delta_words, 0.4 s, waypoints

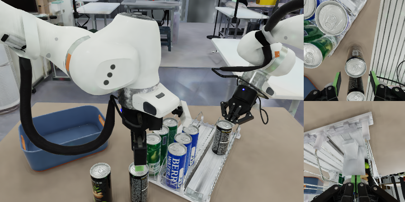R 285 489 683, -46 79 -41, 65 -1 -76, 0. L -24 412 433, 0 100 0, 11 0 -99, 62. Camera 562, 1 49 87, 100 -3 0

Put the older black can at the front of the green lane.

R right 0 close 1 L right 1 down 26 open 1
